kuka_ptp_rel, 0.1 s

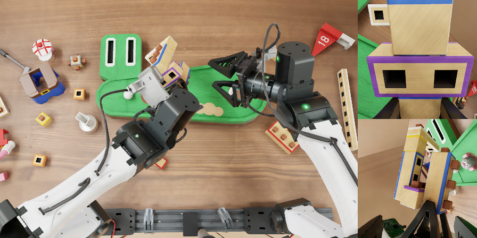R joints 12 75 57 -17 -44 79, 330 -59 262, 43 81 -40, -41 -22 -89, 63. L joints -48 76 55 -18 -30 -71, 319 30 216, 82 -16 -55, 29 -72 63, 32. Camera 32 22 907, 28 1 -96, -1 -100 -1

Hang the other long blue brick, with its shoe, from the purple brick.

R: PTP_REL {A1 0.17, A2 -0.69, A3 -1.45, A4 2.34, A5 0.68, A6 2.47}
R: GRIP(64.0)
L: PTP_REL {A1 1.02, A2 -0.65, A3 -0.48, A4 0.66, A5 2.02, A6 -2.94}
L: GRIP(18.1)
